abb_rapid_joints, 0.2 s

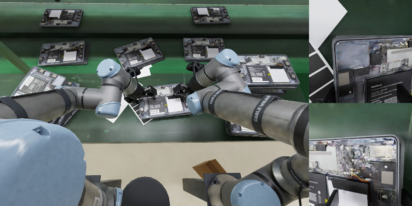R joints -67 -104 -130 -29 114 18, 438 -150 46, -5 41 -91, 10 -91 -41, 88. L joints -95 -102 -131 -31 66 -13, 421 24 47, 5 -41 -91, 10 -90 41, 88. Camera 79 4 767, 41 -2 -91, -2 -100 2
T_ROB_R: MoveAbsJ [-67.4,-103.9,-129.8,-29.2,113.5,17.8], vmax, fine, tool0;
T_ROB_R: g_MoveTo 87.6;
T_ROB_L: MoveAbsJ [-95.1,-102.3,-131.3,-31.3,66.2,-13.1], vmax, fine, tool0;
T_ROB_L: g_MoveTo 87.6;

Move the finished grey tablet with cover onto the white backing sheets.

T_ROB_R: MoveAbsJ [-63.8,-102.7,-132.2,-25.3,113.1,24.3], vmax, fine, tool0;
T_ROB_L: MoveAbsJ [-92.4,-100.5,-132.5,-34.5,65.3,-6.9], vmax, fine, tool0;
